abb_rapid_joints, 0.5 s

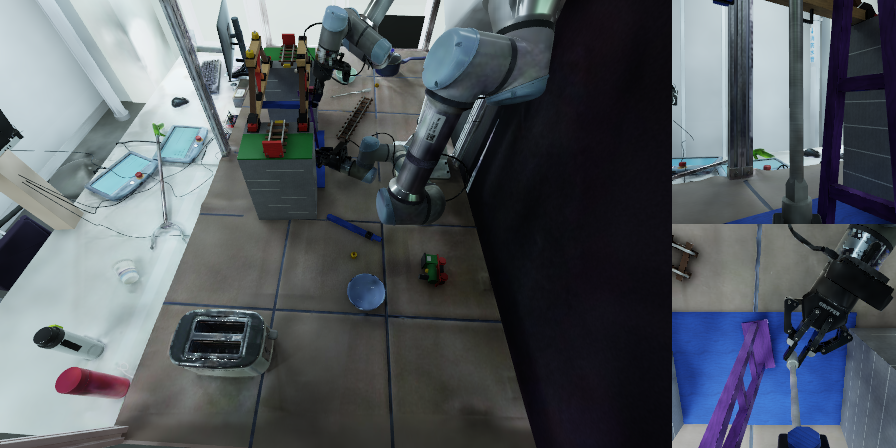R joints 35 -20 92 -115 101 -117, 510 74 348, 27 4 -96, -7 100 2, 21. L joints -16 -127 -83 -2 38 -197, 539 80 102, 90 -44 0, -44 -90 0, 20. Camera 384 1118 1019, 2 -57 -82, -100 -5 1
T_ROB_R: MoveAbsJ [35.0,-20.3,91.9,-115.1,100.8,-117.5], vmax, fine, tool0;
T_ROB_R: g_MoveTo 20.5;
T_ROB_L: MoveAbsJ [-16.4,-127.1,-82.9,-1.6,38.0,-196.9], vmax, fine, tool0;
T_ROB_L: g_MoveTo 19.7;

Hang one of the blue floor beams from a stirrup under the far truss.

T_ROB_R: g_MoveTo 0.0;
T_ROB_L: MoveAbsJ [-17.2,-126.4,-89.0,4.2,38.6,-197.5], vmax, fine, tool0;
T_ROB_L: g_MoveTo 0.4;
